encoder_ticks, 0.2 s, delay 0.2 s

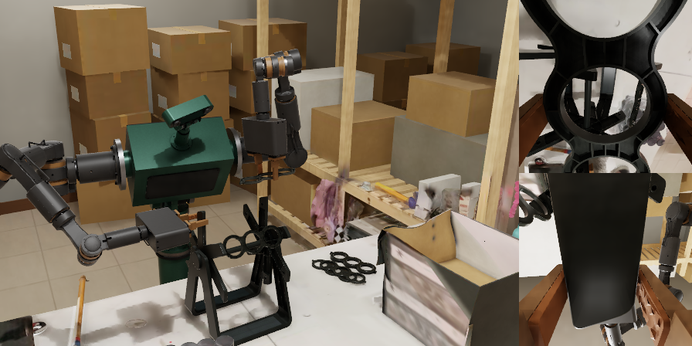R joints 49 68 131 78 46 66 46, 617 -51 323, -18 98 0, -98 -18 5, 33. L joints -117 105 81 -64 -8 -93 60, 597 145 417, 14 4 -99, 95 27 14, 59. Base. Head 19 44. Camera 1905 -373 932, -88 33 -34, 35 94 0
2604,2821,3536,2932,2573,2800,2574,33,715,3240,2974,1315,1951,990,2735,59,0,0,2048,2267,2546

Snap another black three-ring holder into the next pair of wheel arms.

2604,2821,3536,2932,2573,2800,2574,26,824,3309,2889,1468,1935,973,2675,18,0,0,2048,2266,2545
